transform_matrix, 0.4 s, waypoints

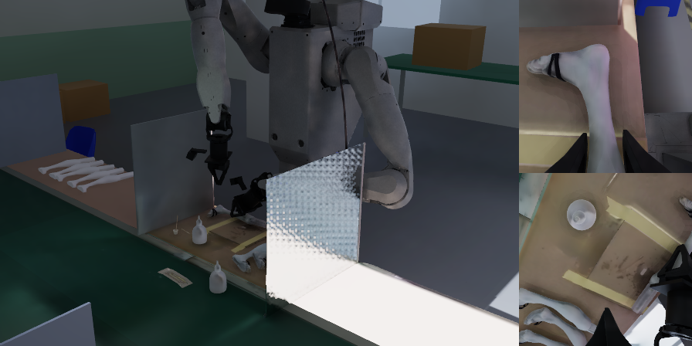R 432 -51 204, -2 -6 -100, -87 -50 5, 0. L 277 -127 16, 5 -70 -71, -100 2 -8, 28. Camera 1650 1199 868, -71 -62 -34, -66 75 0
right matrix: 0.499 -0.866 -0.022 0.432 -0.866 -0.498 -0.057 -0.051 0.039 0.047 -0.998 0.204; gripper: 0.000
left matrix: -0.067 -0.997 0.045 0.277 -0.714 0.016 -0.700 -0.127 0.697 -0.079 -0.713 0.016; gripper: 0.028

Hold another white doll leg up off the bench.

right matrix: 0.498 -0.866 -0.031 0.432 -0.867 -0.496 -0.052 -0.055 0.030 0.053 -0.998 0.200
left matrix: -0.061 -0.997 0.041 0.277 -0.710 0.015 -0.705 -0.127 0.702 -0.072 -0.709 0.036
